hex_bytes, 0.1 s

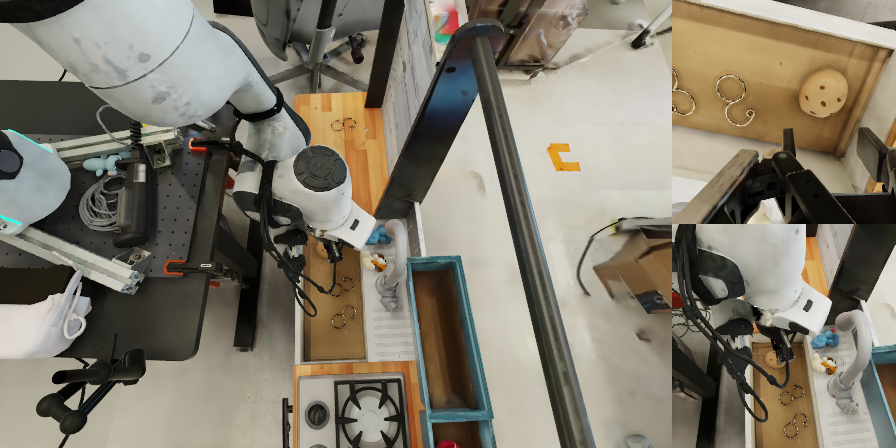R -15 708 205, 2 100 0, -26 1 96, 51. Camera 849, 0 94 33, 100 0 0

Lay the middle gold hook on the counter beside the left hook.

7EB7288848158458976FF
